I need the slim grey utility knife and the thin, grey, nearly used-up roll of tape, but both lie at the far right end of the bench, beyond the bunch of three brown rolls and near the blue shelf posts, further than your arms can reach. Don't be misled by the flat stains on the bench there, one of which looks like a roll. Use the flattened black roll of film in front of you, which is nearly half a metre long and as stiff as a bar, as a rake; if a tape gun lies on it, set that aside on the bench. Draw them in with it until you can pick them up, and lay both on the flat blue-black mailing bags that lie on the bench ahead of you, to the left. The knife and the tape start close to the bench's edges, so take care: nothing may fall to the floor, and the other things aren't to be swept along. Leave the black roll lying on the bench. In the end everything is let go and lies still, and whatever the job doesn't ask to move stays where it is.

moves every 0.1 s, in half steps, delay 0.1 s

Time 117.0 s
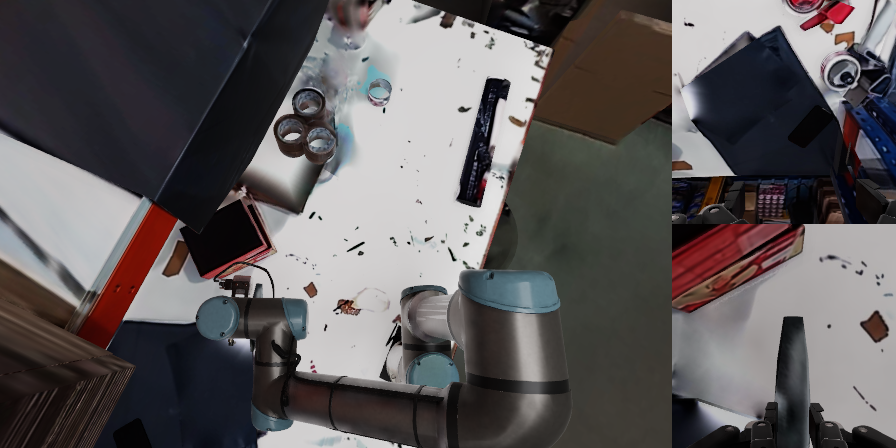C576 R442743242500600500600500498030 L423667152456588518460499408087

R367590298500452500490
R376602276500448500490
R405584315500458500490
R420586319501460502490
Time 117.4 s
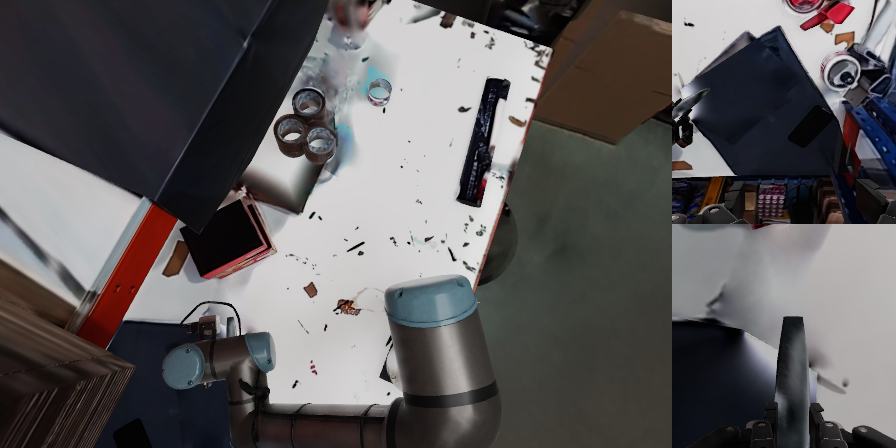C576 R426753219501600500598500517030 L423667152456588518460499408087

R443568356501470502490
R462550398500478500490
R478532437500486500490
R487518466500492500490
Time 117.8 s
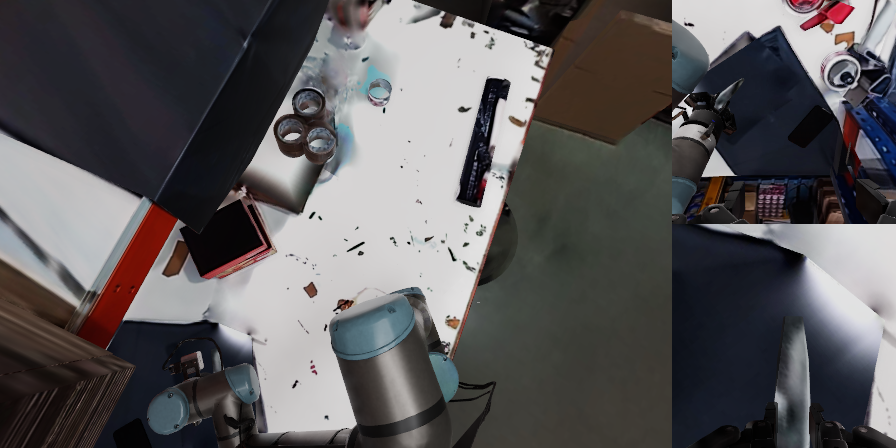C576 R419761201500600500595500531030 L423667152456588518460499408087

R494510483
R496504493
R496502497
hold
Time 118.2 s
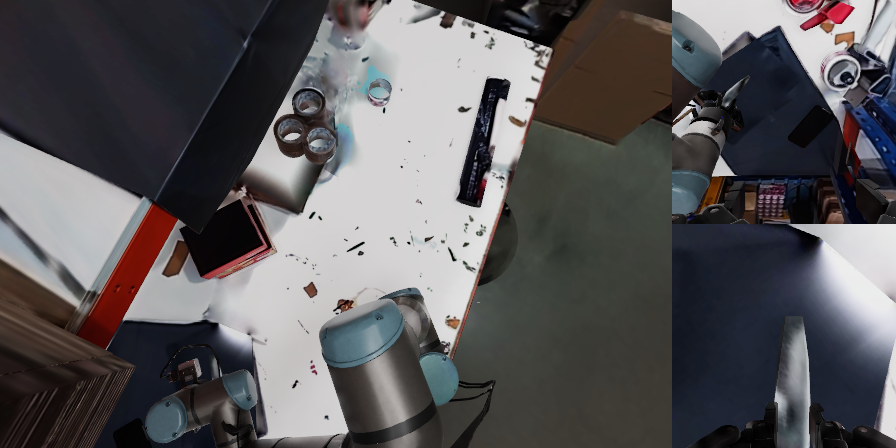C576 R418763198500600500594500533030 L423667152456588518460499408087

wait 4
R501512502
R501524502
R501536502
R503540501
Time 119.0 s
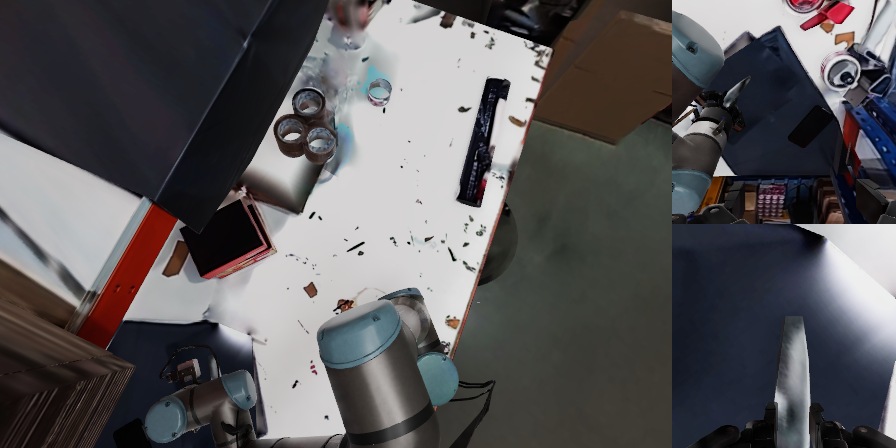C576 R417764197500600500594500534030 L423667152456588518460499408087

R503532501500500500529
R503522501500500500529
R503514501500500500529
R503508501502500499529
